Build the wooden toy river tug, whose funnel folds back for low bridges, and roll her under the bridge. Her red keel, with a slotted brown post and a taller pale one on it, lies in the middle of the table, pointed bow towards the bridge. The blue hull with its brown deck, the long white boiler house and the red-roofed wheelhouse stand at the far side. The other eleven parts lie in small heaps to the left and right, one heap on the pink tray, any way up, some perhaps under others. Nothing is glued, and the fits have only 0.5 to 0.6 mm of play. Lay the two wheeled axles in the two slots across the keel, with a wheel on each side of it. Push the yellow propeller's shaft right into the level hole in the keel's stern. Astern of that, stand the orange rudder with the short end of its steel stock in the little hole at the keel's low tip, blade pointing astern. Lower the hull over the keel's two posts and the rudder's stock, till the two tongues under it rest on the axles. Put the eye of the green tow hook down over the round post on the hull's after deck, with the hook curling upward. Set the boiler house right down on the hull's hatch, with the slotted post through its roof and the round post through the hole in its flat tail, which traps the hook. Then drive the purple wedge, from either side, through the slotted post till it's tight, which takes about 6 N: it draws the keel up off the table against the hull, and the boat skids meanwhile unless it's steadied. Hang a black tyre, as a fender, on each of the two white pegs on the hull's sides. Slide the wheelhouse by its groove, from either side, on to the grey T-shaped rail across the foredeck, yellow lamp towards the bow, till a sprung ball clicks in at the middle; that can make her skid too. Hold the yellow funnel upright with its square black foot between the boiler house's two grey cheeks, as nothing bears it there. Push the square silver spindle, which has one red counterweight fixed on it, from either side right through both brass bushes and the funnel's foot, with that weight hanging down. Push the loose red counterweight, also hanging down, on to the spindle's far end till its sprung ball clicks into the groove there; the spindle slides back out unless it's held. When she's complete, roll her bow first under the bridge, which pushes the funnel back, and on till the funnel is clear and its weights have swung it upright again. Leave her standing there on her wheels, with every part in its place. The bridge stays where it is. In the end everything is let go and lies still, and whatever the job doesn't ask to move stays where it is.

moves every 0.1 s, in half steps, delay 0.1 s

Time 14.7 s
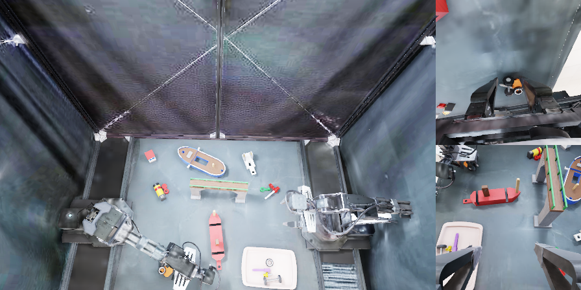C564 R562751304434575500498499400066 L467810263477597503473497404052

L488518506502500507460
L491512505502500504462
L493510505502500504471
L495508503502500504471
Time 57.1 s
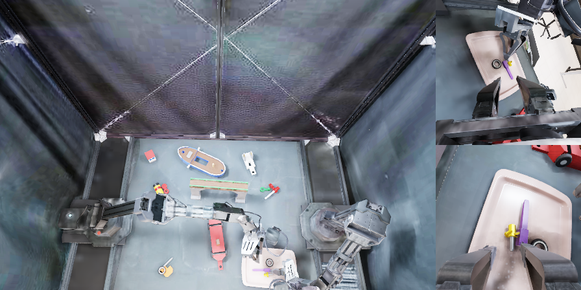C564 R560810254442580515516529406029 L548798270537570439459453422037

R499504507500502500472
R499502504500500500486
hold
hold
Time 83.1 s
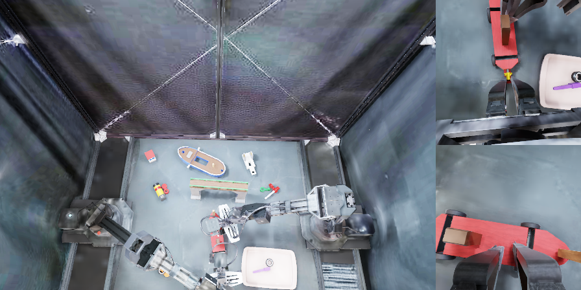C564 R504805297452586483531498405010 L508809264501584554599493508009

R495506509 L498502493
R494506508 L499500494
R495506509 L498500493
R494506508 L497502495
R495506509 L499502494
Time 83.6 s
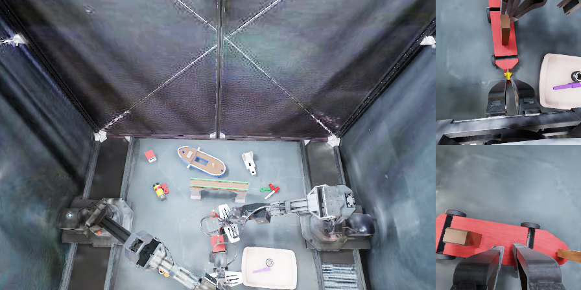C564 R504805297452586483531498405010 L508809264502584554599493507009

R495506509 L499502494
R495506509 L499502494
R495506509 L498502496
R494506508 L499502494
R495506509 L498502496
R494506508 L498502496
R494506508 L497502500
R494506508 L498500509
R494506508 L497502510
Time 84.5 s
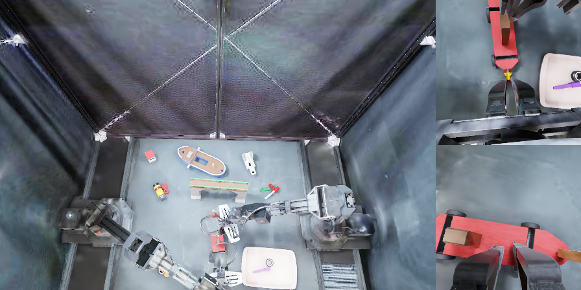C564 R504805297452586483531498405010 L508810264502584554600493507009

R494506508 L499500514
R494506508 L498502519503498500491
R494506508 L498502522
R495506506 L498502522
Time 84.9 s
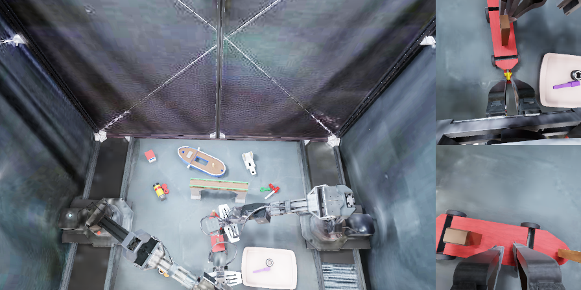C564 R504805297452586483531499405010 L508809265504584554600492505009

R494506508 L498502519
R495506506 L499500517
R495506506 L499502517
R495506506 L500502516
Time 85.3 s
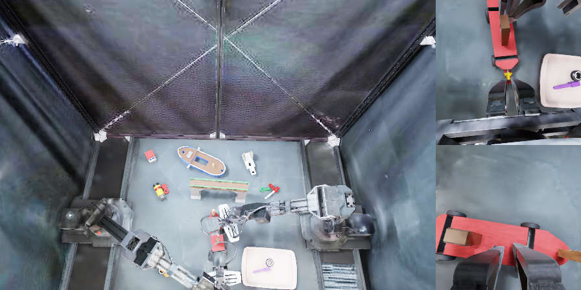C564 R504805298452586483530499405010 L508810265504584554600492505009

R495506506 L499502517
R495506506 L500502516
R495506506 L499502517
R495506506 L500502516
R495506506 L499502517
R495506506 L500502516
R495506506 L499502517
R495506506 L500502516
R495506506 L501502508
R495506506 L501502498500498500491
R495506506 L503502493
R495506506 L503500487
R495506506 L502498481500500500491
R495506506 L504498483
R495506506 L503496477
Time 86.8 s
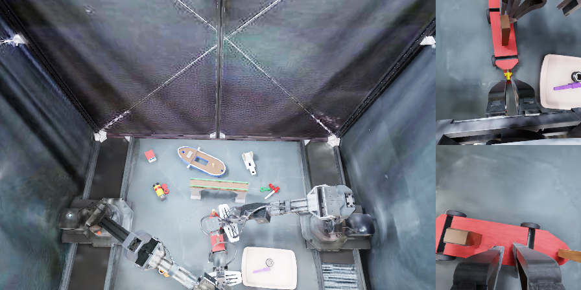C564 R504805298452586483530499405010 L508810265503584555600493506009

R496506505 L504494470
R495506506 L505494465
R496506505 L505492465497506497491
R495506506 L502492468497506497491
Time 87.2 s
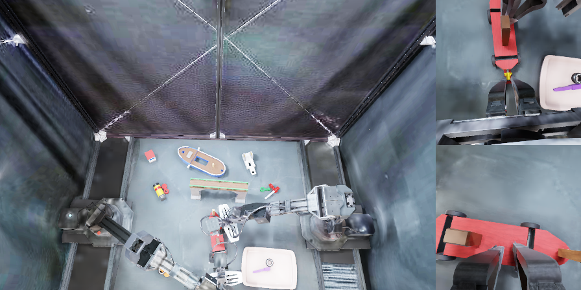C564 R504805298452586483530499405010 L508810265501583556599493508009

R495506506 L501492467497508497491
R495506506 L501492467497508497491
R495506506 L501494467497508497491
R495506506 L501494467497508497491
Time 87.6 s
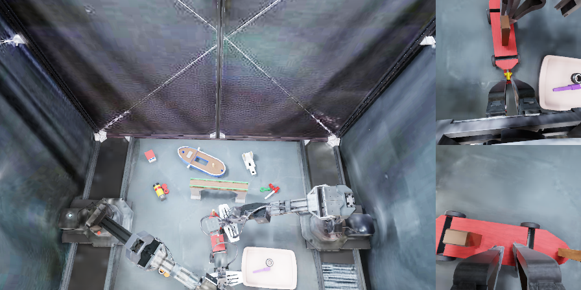C564 R504805298452586483530498405010 L509809265501583555599493508009

R495506506 L498494470497506497491
R495506506 L497494475
R495506506 L496496479
R495506506 L496496486
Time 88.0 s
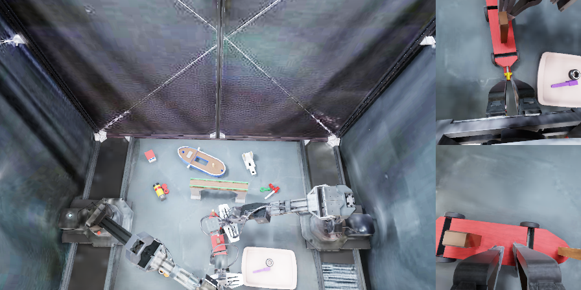C564 R504805297452586483530498405010 L509809262503584554599492506009

R495506506 L495498496
R495506506 L499500507
R495506506 L500500510
R495506506 L499500507
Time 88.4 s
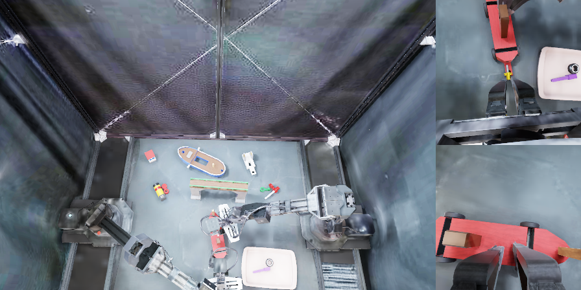C564 R504805297452586483530498405010 L509809260505584554600492504009

R495506506 L499500507
R495506506 L499500507
R495506506 L501500506
R495506506 L501500506
R495506506 L499500504
R495506506
R495506506
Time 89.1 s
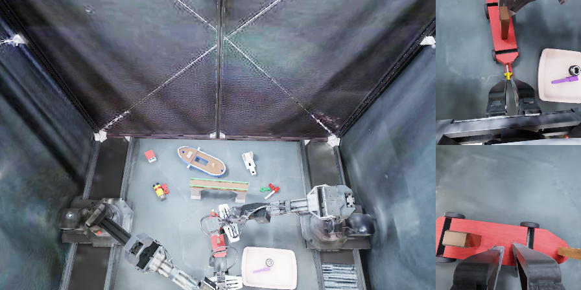C564 R504805297452586483530498405010 L509809261504584554600492505009

R495506506
R495506506 L501496498
R495506506 L501496498
R495506506
R495506506
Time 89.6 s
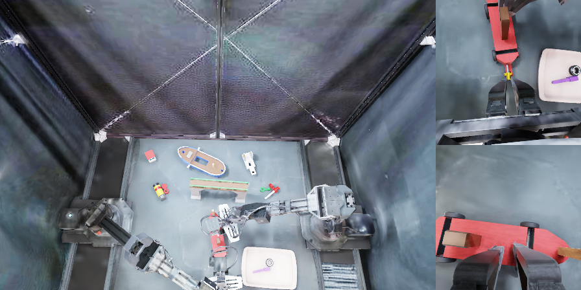C564 R504805297452586483530498405010 L509809261504584554600492505009

R495506506
R495506506 L504498498504496498491
R495506506 L508498496507492495491
R495506506 L508504496509490495491
R495506506 L505516494511490499491
R495506506 L502518494510496500491
